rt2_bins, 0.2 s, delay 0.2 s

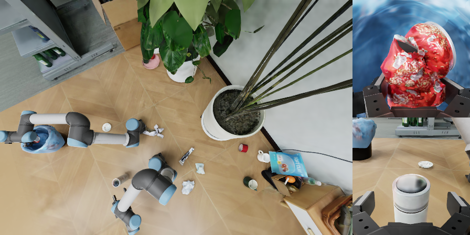R -343 -240 247, -4 97 -25, 100 5 0, 85. L -757 518 262, -16 11 -98, 53 85 1, 56. Camera 222 -190 1437, 12 19 -97, 85 -53 0

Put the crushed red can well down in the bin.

0 128 128 128 128 128 128 0 131 126 103 125 123 128 203
